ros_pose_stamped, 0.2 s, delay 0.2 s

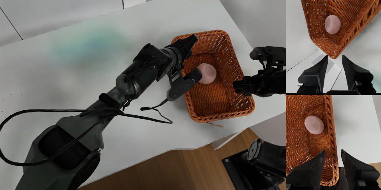R 203 -392 85, 34 15 -93, -26 -93 -25, 40. L 354 -237 132, 42 -51 -75, -10 79 -60, 42. Camera 18 2 760, 37 -14 -92, -36 -93 0
right_pose: {position: {x: 0.2027, y: -0.3923, z: 0.0854}, orientation: {x: -0.970, y: 0.150, z: -0.160, w: 0.102}}
right_gripper: {position: 0.0404}
left_pose: {position: {x: 0.3540, y: -0.2371, z: 0.1323}, orientation: {x: -0.116, y: 0.928, z: -0.299, w: 0.191}}
left_gripper: {position: 0.0419}

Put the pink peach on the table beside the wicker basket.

right_pose: {position: {x: 0.2026, y: -0.3907, z: 0.0857}, orientation: {x: -0.973, y: 0.131, z: -0.157, w: 0.102}}
right_gripper: {position: 0.0439}
left_pose: {position: {x: 0.3389, y: -0.2378, z: 0.0946}, orientation: {x: -0.066, y: 0.943, z: -0.274, w: 0.180}}
left_gripper: {position: 0.0436}
